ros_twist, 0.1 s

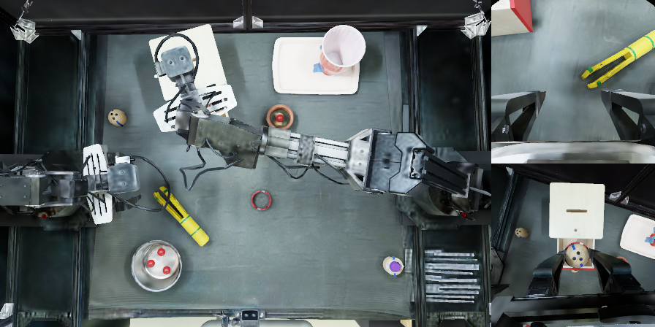R 193 110 166, 47 17 -86, 33 -94 -1, 46. L 19 250 134, 8 -42 -91, -99 -17 0, 62. Camera 3 -6 849, 8 1 -100, 0 -100 -1

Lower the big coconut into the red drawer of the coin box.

right_twist: {linear: {x: 0.002, y: -0.004, z: 0.003}, angular: {x: 0.00, y: 0.00, z: 0.00}}
right_gripper: {position: 0.003}
left_twist: {linear: {x: 0.000, y: 0.000, z: 0.000}, angular: {x: 0.00, y: 0.00, z: 0.00}}
left_gripper: {position: 0.063}
